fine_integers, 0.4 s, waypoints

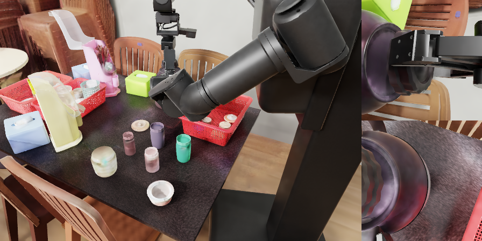R 386 -388 215, -1 0 -100, 1 100 0, 80. L 373 -313 175, 19 -92 -35, -98 -20 -1, 36. Camera 169 759 700, 12 -81 -57, -99 -14 0
38638,-38831,21492,-103,-31314,26,8036,37326,-31292,17483,16348,-13487,11422,3635

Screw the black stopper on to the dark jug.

38844,-38786,20642,-97,-31345,26,6674,37330,-31277,17480,16325,-13479,11432,1868
